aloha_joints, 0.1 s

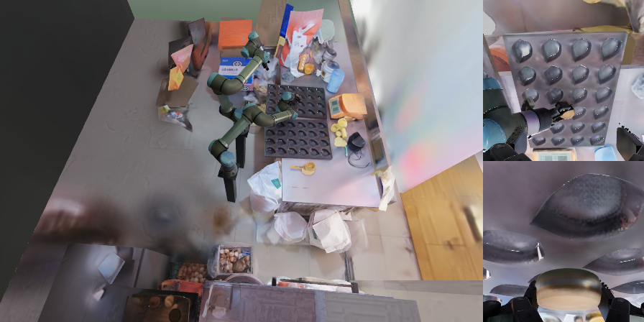R joints 143 -24 51 -166 -84 -5, 465 681 75, 35 68 -65, -89 46 0, 60. L joints 159 -103 98 -100 -117 61, 153 648 412, 50 4 -87, -9 100 0, 88. Camera 302 -1030 1828, -10 45 -89, 97 23 0
[2.769, -1.793, 1.712, -1.737, -2.047, 1.068, 1.00, 2.503, -0.425, 0.887, -2.902, -1.459, -0.094, 0.69]

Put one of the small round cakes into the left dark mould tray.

[2.769, -1.793, 1.712, -1.737, -2.047, 1.068, 1.00, 2.504, -0.387, 0.877, -2.933, -1.460, -0.094, 0.34]
